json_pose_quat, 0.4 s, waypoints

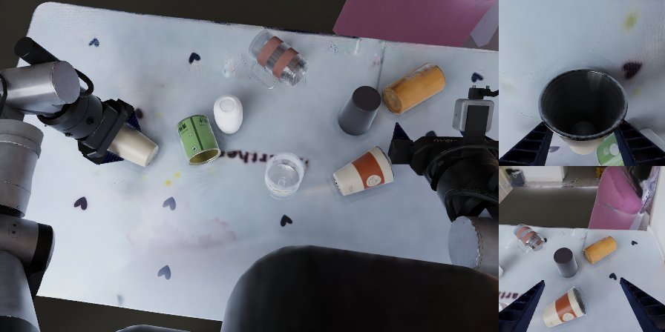R 439 -220 249, 82 11 -57, 13 -99 -1, 103. L 419 342 34, 9 -23 -97, 91 -38 17, 70. Camera 118 38 911, 31 4 -95, 13 -99 0
{"right": {"position": [0.439, -0.220, 0.249], "rotation": [0.036, -0.884, -0.054, -0.463], "gripper": 0.103}, "left": {"position": [0.419, 0.342, 0.034], "rotation": [0.121, 0.830, 0.543, -0.026], "gripper": 0.070}}

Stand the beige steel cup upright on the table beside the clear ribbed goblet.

{"left": {"position": [0.415, 0.334, 0.070], "rotation": [0.142, 0.851, 0.505, 0.005], "gripper": 0.029}}
